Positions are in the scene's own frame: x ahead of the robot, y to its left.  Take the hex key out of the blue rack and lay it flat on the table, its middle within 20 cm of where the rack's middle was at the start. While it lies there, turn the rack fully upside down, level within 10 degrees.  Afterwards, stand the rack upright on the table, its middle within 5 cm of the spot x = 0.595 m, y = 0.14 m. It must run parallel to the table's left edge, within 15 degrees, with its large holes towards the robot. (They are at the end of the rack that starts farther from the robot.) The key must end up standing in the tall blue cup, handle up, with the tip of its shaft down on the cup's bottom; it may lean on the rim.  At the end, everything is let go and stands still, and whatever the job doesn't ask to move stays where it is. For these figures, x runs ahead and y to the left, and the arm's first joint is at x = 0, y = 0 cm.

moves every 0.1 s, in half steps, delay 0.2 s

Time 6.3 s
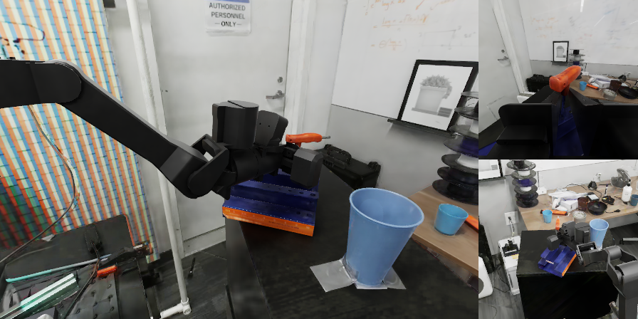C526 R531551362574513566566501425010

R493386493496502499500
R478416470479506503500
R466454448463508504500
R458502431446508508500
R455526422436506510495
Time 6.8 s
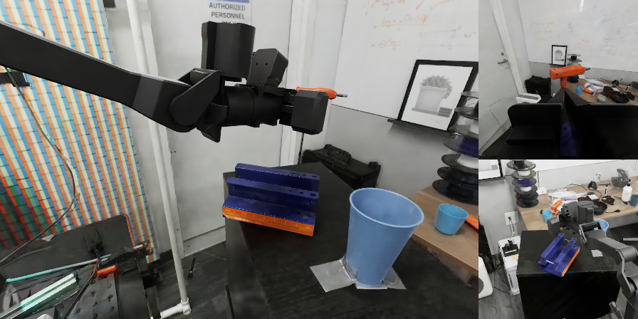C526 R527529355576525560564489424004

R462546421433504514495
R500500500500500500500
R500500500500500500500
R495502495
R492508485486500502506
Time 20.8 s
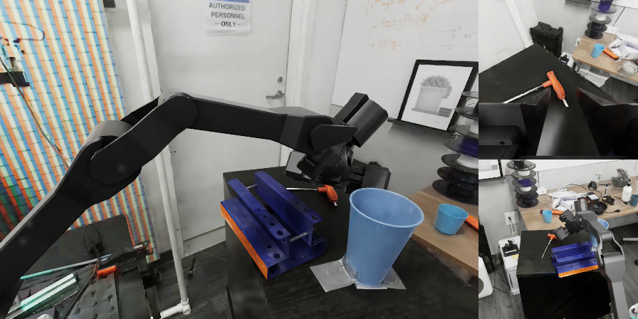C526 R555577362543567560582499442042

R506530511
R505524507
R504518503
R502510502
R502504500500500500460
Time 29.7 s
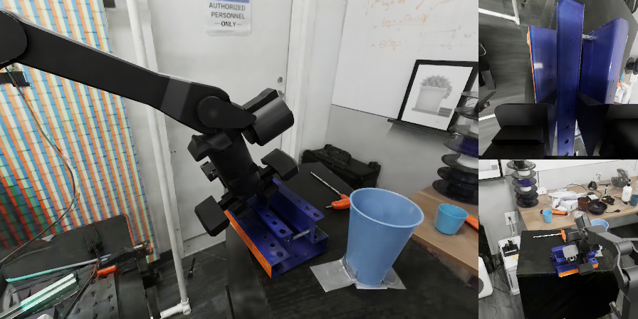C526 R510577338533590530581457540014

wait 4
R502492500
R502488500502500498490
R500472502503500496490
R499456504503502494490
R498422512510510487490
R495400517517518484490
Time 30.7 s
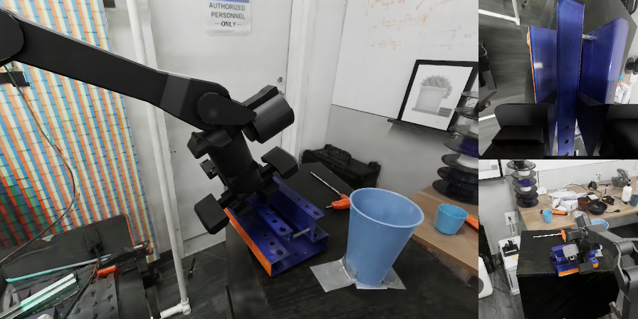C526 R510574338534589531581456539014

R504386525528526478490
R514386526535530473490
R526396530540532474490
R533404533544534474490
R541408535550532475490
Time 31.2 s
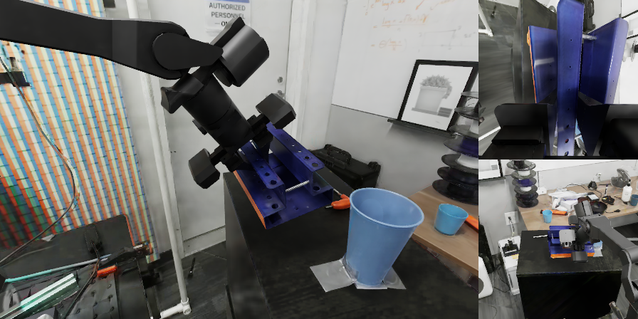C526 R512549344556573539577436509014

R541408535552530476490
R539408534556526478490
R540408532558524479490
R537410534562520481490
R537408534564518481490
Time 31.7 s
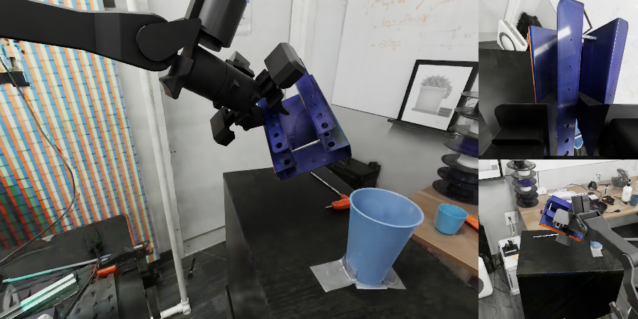C526 R523529354578540547560431460014

R534408530566514482490
R529408525568510482490
R516414513568506482490
R505416507565504484490
R494422499565500486490
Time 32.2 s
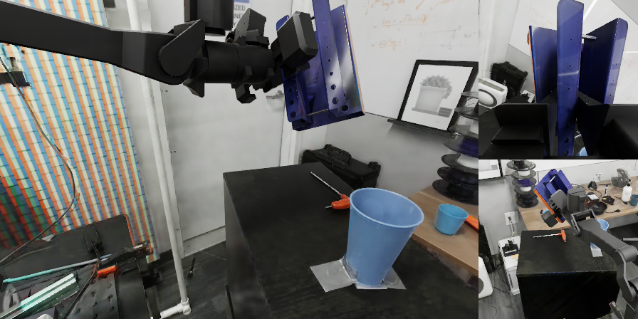C526 R531509362588502548544457421014

R488422496565498484490
R485426492565494484490
R485424492563490483490
R485426492563486483490
R483422491566484482490
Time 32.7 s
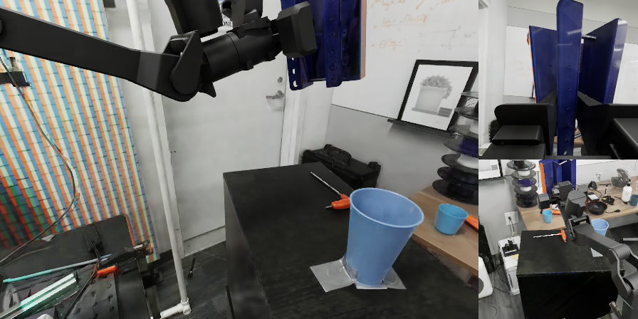C526 R530492362585466540542500409014

R481424489566482482490
R481424491564478481490
R479430489562476479490
R474432488560474479490
R468442485558470479490
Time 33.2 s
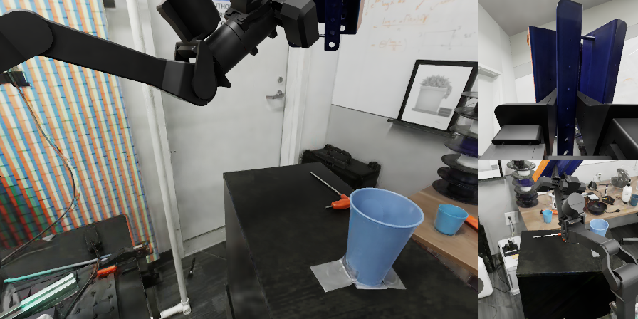C526 R527475361573436524558539429014

R463442480558468477490
R459450477556466476490
R455452477554464476490
R455456477550464475490
R457456477549464473490
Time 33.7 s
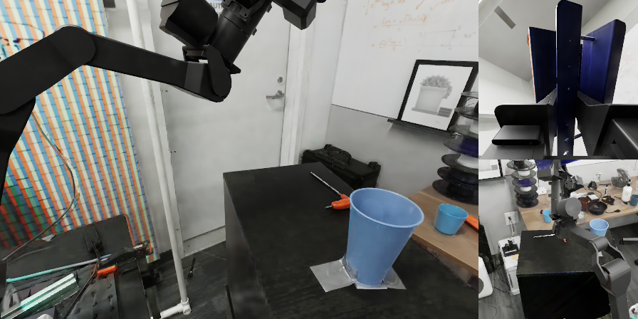C526 R518461356553416502582551476014

R464464482540470478490
R474472486529476482490
R483482489516488490490
R491492495507494495490
R494494497
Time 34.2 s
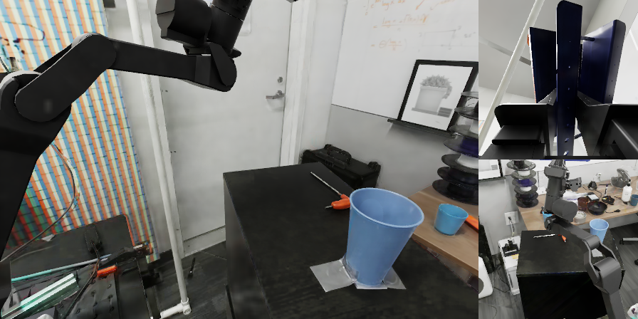C526 R512455353542410489591542506014

R496494497
R496496497
R497494495
R496496499
hold
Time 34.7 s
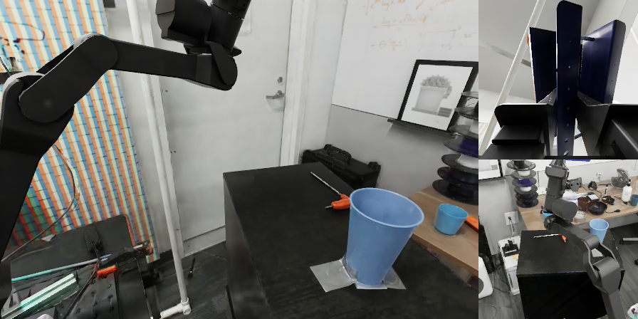C526 R512454353542410488591541507014

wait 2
R502502500
R502502502498502502490
R507510509489508508490
R518522517479514517490
R528534529466520525490
R533542537455524531490
R536548540448526533490
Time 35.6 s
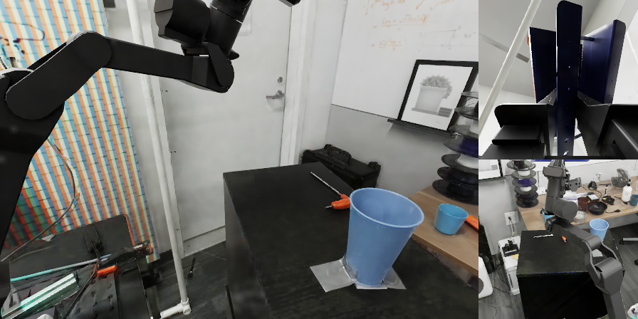C526 R515458356550413496586550494014

R537552538444526532490
R529558533443524530490
R519562531441524529490
R512568524439520527490
R509572520439518525490
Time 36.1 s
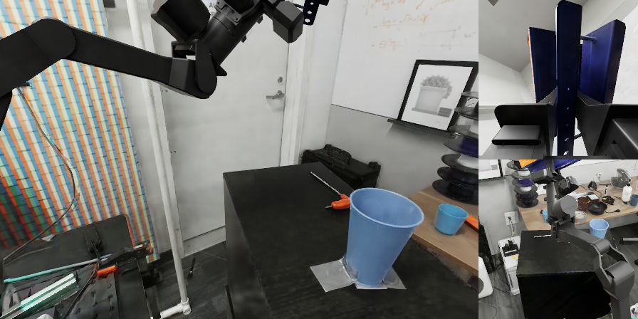C526 R523473365573435521565557450014

R505576519437514525490
R503576517437514525490
R503576517436510522490
R502574516436508520490
R502576514434504520490
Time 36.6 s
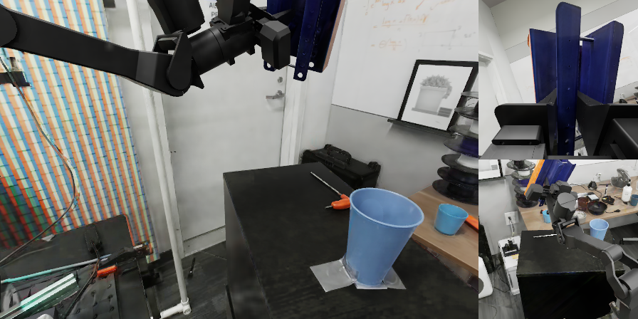C526 R524495370588475540546528416014

R502578514434502520490
R498578514434498520490
R496582512434496520490
R493584509434492518490
R491586507436490519490
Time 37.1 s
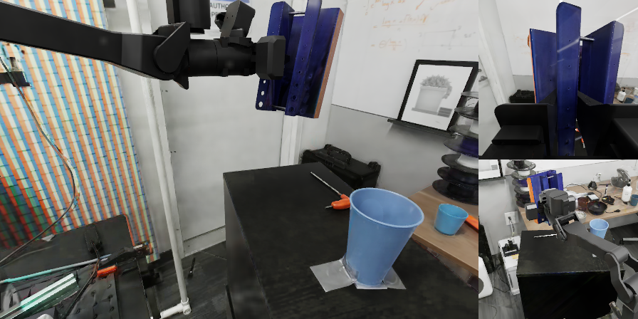C526 R523516373588517544547485413014

R491588507436486520490
R489586506436484520490
R489588506438480521490
R489588504440478523490
R491590505440476523490
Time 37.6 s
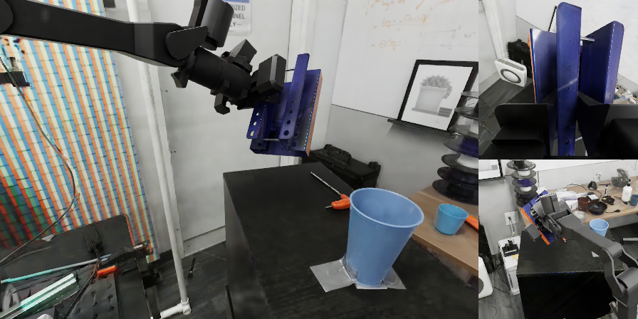C526 R519538374574556537565454439014

R489592504442474523490
R487600504443472526490
R485602504447472526490
R490596502458476522490
R492588501467480517490
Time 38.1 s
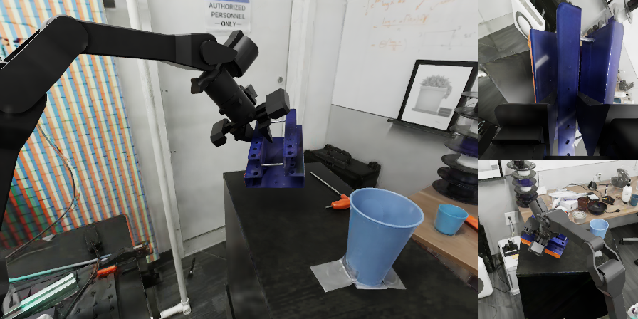C526 R516560374553582521584451477014

R496566501480486511490
R498548500491492505490
R500530500
R502522500
R502510500
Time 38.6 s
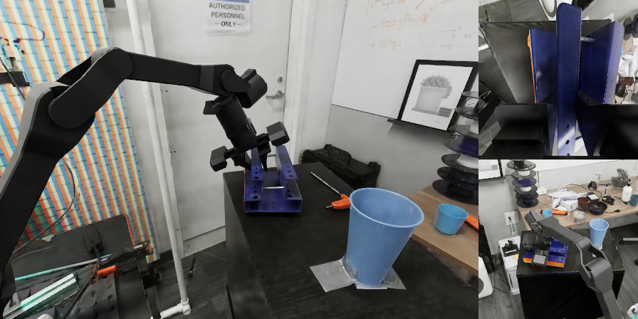C526 R514576374543589513590457494014

hold
hold
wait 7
R502502498498500502524
R507502497498500502524
R503502494499500504523
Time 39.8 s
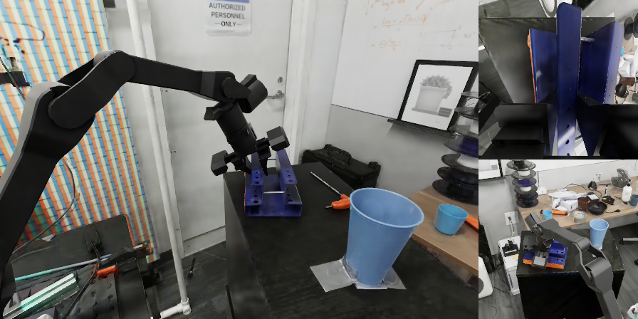C526 R514577374543589513590457494015

R497504491503500507500
R489498478514494516500
R483494467527490524500
R484494459534490528500
R484498459536492530500
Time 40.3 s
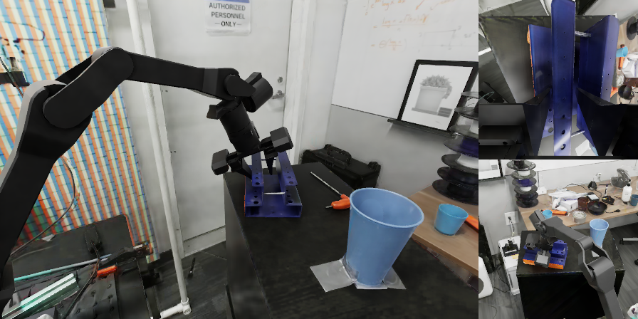C526 R514575369533591525594468492039

R485508463536494530500
R489510468534496528500
R493512479521498519500
R493506491513498510500
R496502499505500505461
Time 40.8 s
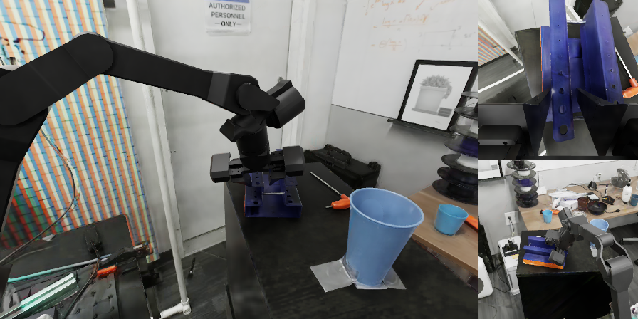C526 R512575361515586549599490489039

R496504499502500502461
R498502500500500502476
R496504499500500502482
R498502502500500502482
R498504500500500502482
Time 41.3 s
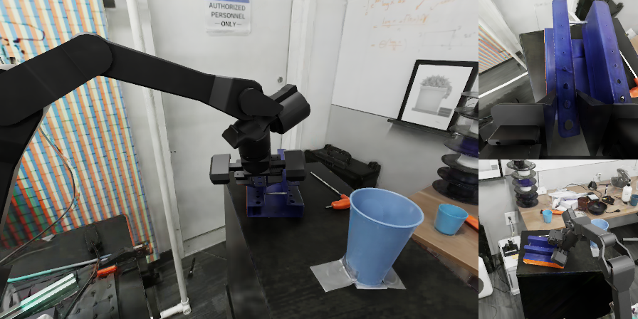C526 R511575361514585550599490489018

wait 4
R497498504500504500490
R497496506500506500490
R496492516502520500490
R494488525504534501490
R491492535504544501490
R492490537504546501490
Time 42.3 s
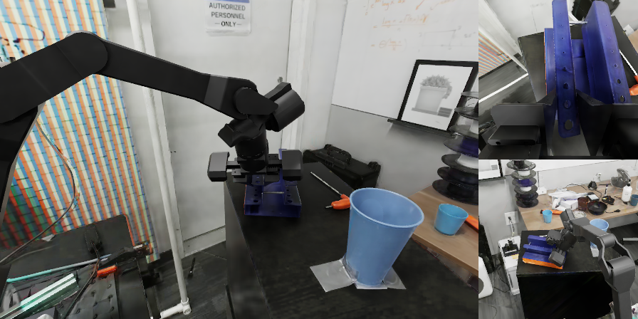C526 R510575364519585548597491476018

R496492540506548499490
R498492542506548499490
R500492540506548499490
R501490543506548499490
R503490545506550499490
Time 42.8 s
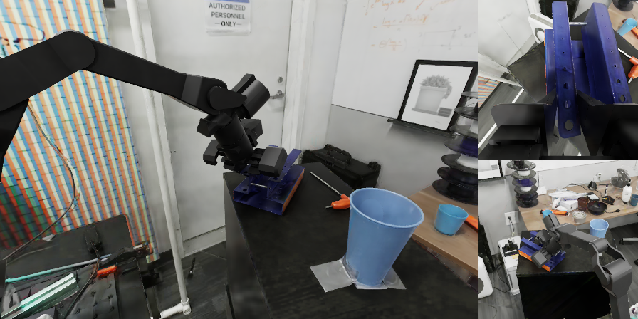C526 R508575375539585537577493436018

R505490543506550499490
R508490542504548499490
R508490542504548499490
R510492540504544499490
R511494536504542499490
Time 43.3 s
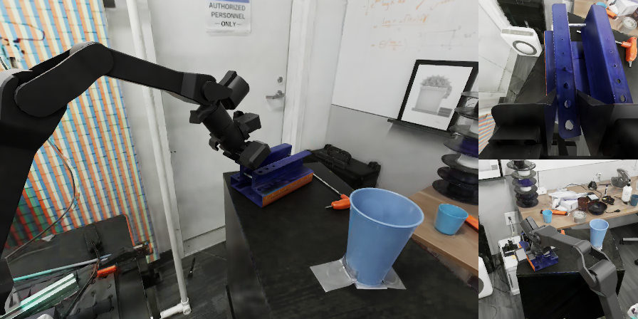C526 R509575386551584520544494411018

R510498530504534499490
R511500522504528499490
R508502513504518499490
R505500509502510498490
R501500504
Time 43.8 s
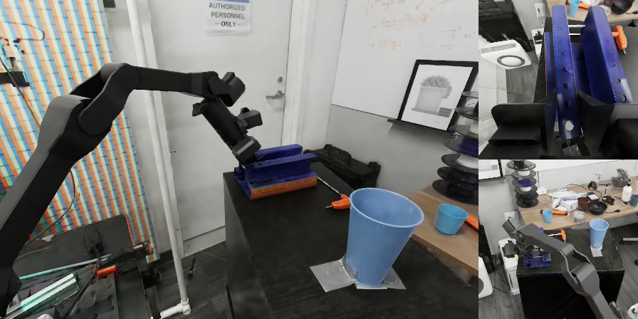C526 R511575391556582508521495402017

R499500504
hold
hold
R502500502502500500523
R500502502500500500523
R498498500500500500521
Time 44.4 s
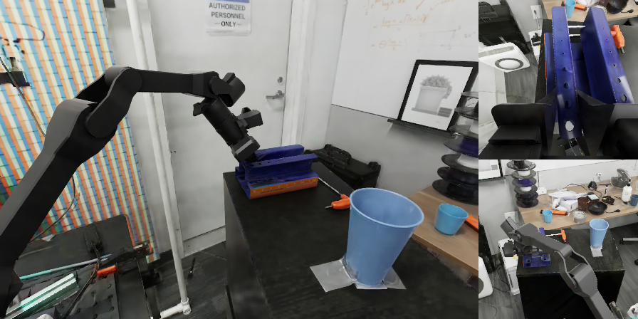C526 R511575391556582507521494402018

R494490497
R481466493
R469444491500500500500
R476432474502498500500
R488432458504498501500
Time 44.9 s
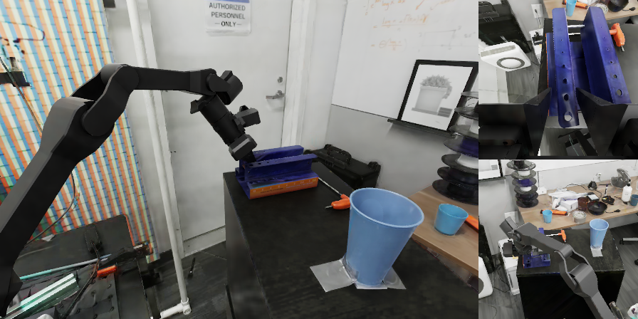C526 R507570391555583508521495402039

R525446429504498499500
R552456411505498497500
R577476405503498494500
R587488410503498492500
R595512422503496492500
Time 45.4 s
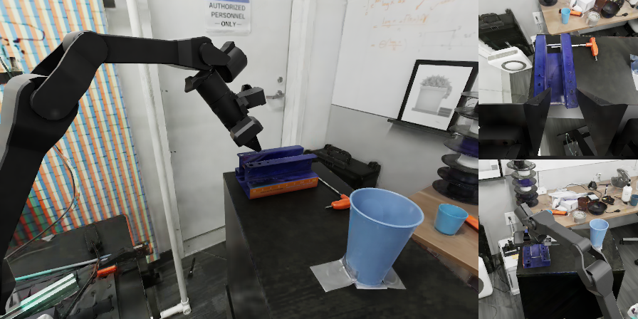C526 R517558372557581513522500402039

R601524433504496490500
R606540445502498490500
R606548454502498490500
R598550467500494488500
R593550474500494488500
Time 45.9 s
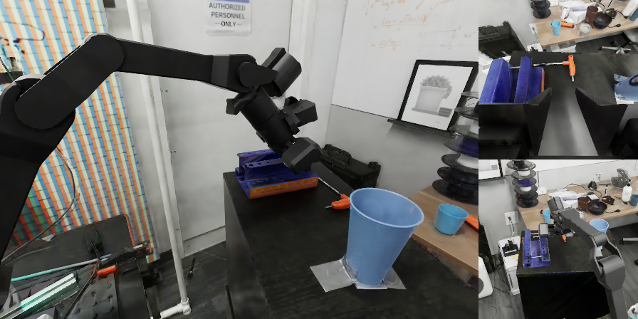C526 R540565358561577516524502403039

R562534481499498494500
R530516490498498498500
R510502498
hold
hold
